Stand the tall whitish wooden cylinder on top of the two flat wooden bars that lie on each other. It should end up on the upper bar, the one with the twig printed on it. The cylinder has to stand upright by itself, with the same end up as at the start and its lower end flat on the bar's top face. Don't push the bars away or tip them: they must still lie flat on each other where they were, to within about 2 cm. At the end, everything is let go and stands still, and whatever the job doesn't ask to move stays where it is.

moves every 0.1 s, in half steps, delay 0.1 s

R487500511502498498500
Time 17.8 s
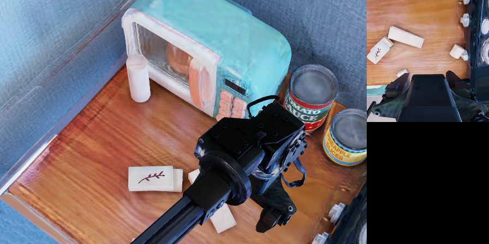C563 R517658304491599492425499566052

R474496525508498495500
R451498553513496491500
R432498580517492488500
R426498596519488486500
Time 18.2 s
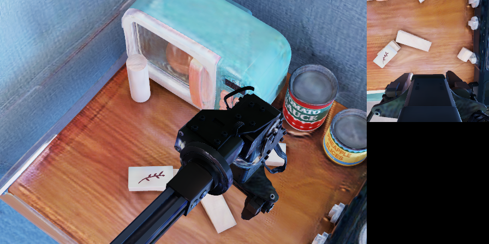C563 R512659311495600495425500567052

R428502600519486486500
R438504603519488488500
R447510606517488486500
R451512610517488486500
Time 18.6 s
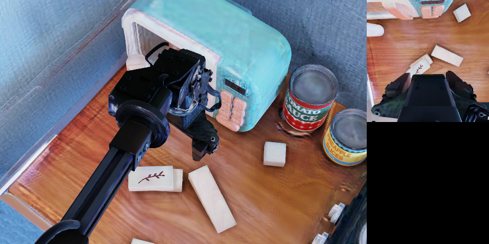C563 R498660329504600507421499562052

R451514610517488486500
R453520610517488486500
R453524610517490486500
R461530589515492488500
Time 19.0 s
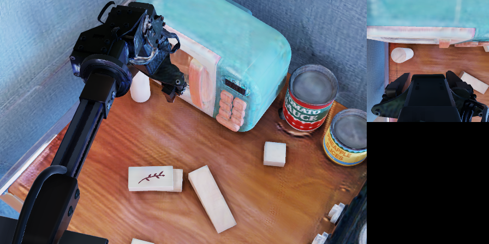C563 R490663351513597519417500556052

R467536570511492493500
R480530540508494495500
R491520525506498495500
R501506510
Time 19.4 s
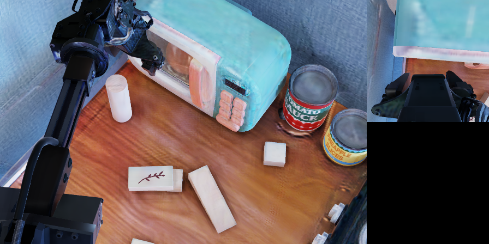C563 R484670362517595526415501552052

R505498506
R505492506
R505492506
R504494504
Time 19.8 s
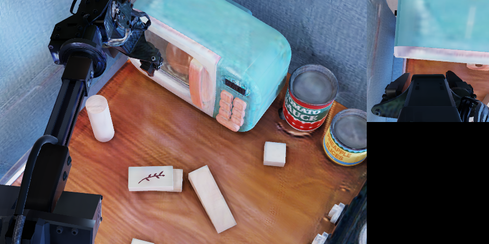C563 R484671363518595526415502552052

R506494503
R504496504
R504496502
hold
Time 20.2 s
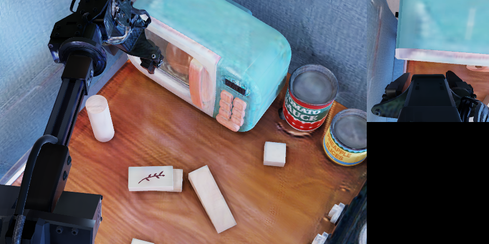C563 R484670363518595527415501552052

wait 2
R502496482494492503500
R500492466488484505500
R474490440475470511500
R443486422463458516500
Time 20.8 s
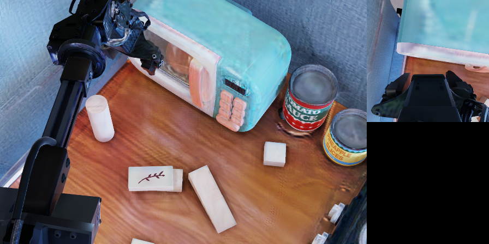C563 R483670361516596525410504543052

R439490432465462514500
R439500452473468513500
R448506467481476510500
R463506476487484507500
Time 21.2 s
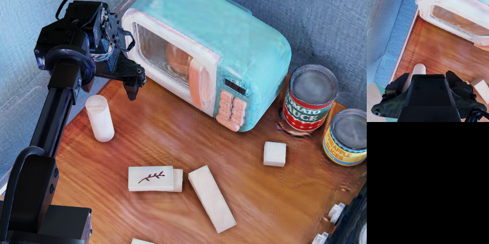C563 R475670349505600506402504522052

R480500486492492505500
R491500489494496505500
R491498491
R491496493
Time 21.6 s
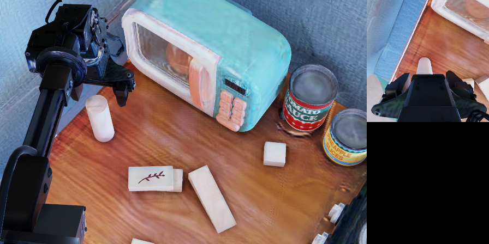C563 R472671348504600503401503517052

R493496493
R493496493
R493498495
R496500496
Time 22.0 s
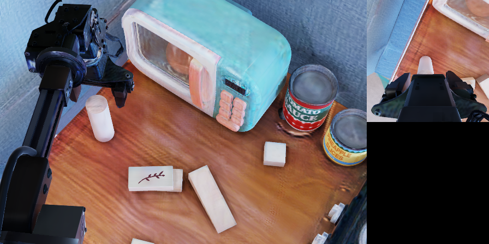C563 R472671347503600502401502516052

hold
hold
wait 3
R502514500
R504530500
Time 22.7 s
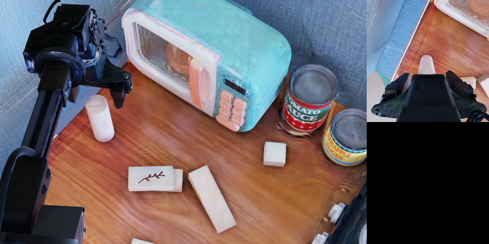C563 R471671347502600501401502516052

R504542502
R504546504
R504544502
R504532502
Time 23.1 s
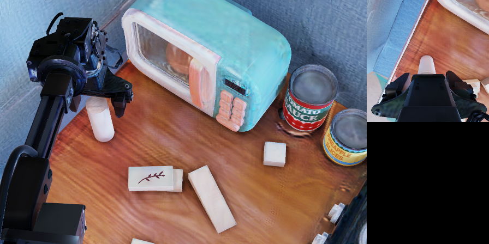C563 R471676346502600501401502515052

R504518504
R504510504
R504508504
R504508504
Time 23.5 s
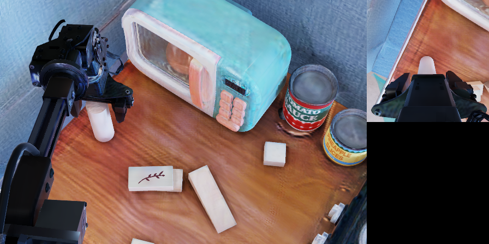C563 R471679346502600500401502515052

R504508504
R504508504
R504506502
hold
hold
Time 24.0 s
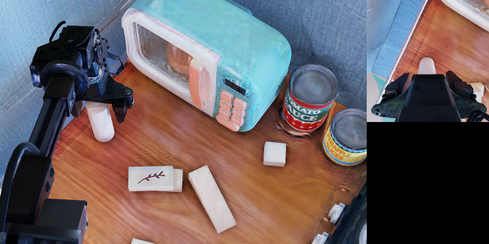C563 R471679346502600501401502515052

hold
R500500502500500500460
R500500500500500500460
R500500500500500500462
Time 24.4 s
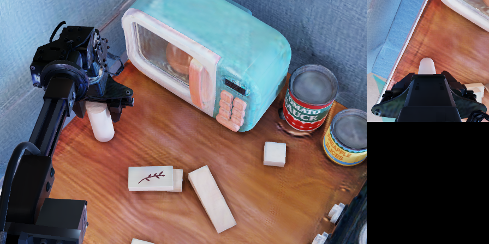C563 R471680346502600501401502515034

R500500500500500500471
R500498500500500500471
R500500500500500500471
R500482500
R502464500
R506428495
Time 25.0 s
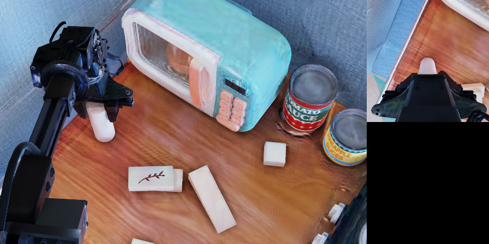C563 R471680346502600500401502515030

R509398489
R535406468
R558436442
R576466424
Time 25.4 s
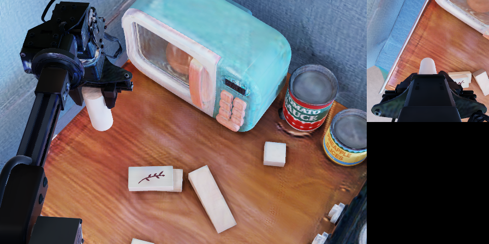C563 R473665342502600501401502512030

R586484417502506500490
R568506437504506500490
R550522457504506500490
R524528477
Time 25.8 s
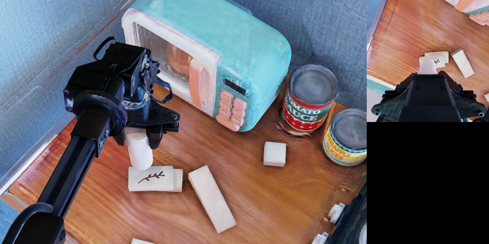C563 R487665328502600499401502513030

R507524493
R502510500
hold
hold
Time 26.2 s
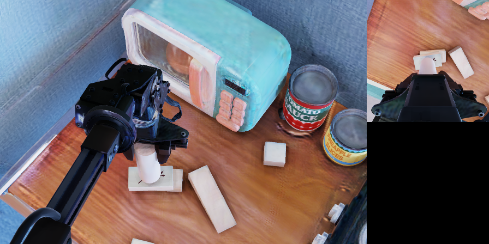C563 R489669326502600500401502513030

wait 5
R502506500
R504512500
R504512498
R502512498
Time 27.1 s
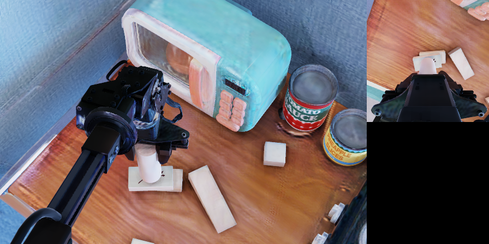C563 R489670326502600501401502514030

R502514498
R500514498
R500512500
R500508498
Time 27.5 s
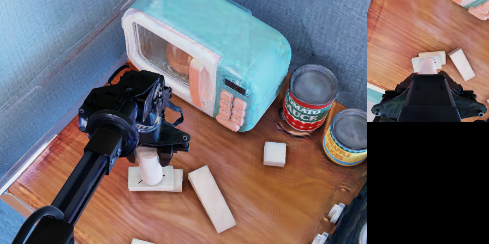C563 R489672326502600501401502514030

R500504498
hold
hold
R500502500500500500523
R500502498500500500523
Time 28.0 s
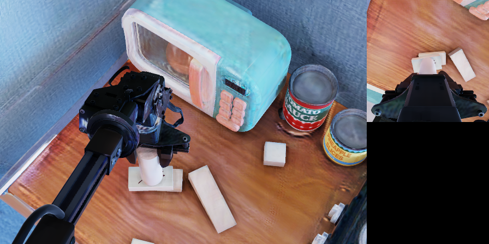C563 R489672326502600501401502514031

R500502498498500500519
hold
hold
hold
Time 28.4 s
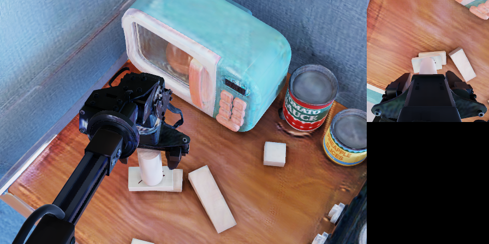C563 R489673326502600501401501514051

hold
R498482500
R500462500
R500440498
R500420502
R500428504
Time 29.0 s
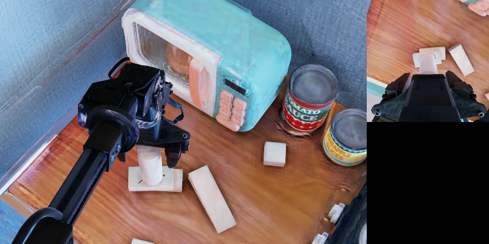C563 R489667325501600498401501514051

R500444502
R498470500
R498484500
R498492498
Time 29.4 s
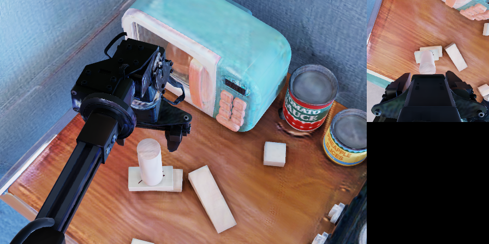C563 R489659326501600499401501515051

R498494498
R500492498
R500492498
R500494498
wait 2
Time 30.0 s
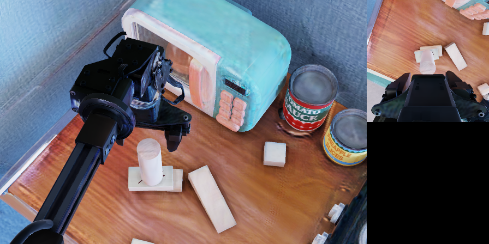C563 R489658326501600499401501515051

hold
hold
hold
hold
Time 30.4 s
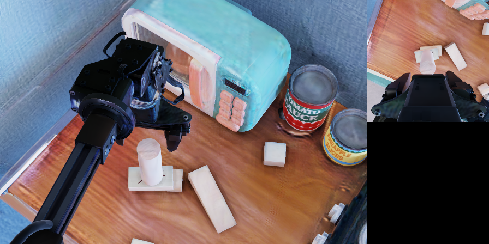C563 R489658326501600499401501515051

hold
hold
hold
hold
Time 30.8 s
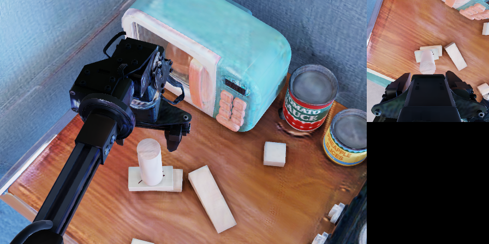C563 R489658325501600499401501515051

hold
hold
hold
hold
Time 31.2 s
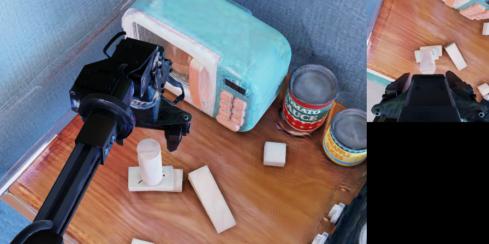C563 R489658325501600499401501515051

done
